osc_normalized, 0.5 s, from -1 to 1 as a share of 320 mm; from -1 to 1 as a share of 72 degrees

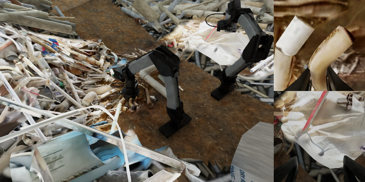R 228 -409 306, 50 -50 -71, -71 -71 0, 71. L 297 322 23, 0 0 -100, -75 -66 0, 25. Camera -353 774 859, 57 -44 -69, -61 -79 0

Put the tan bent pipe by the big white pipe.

[0.000, 0.000, 0.000, 0.000, 0.000, 0.000, -0.47, -0.001, 0.001, 0.131, -0.001, 0.002, 0.000, 1.00]
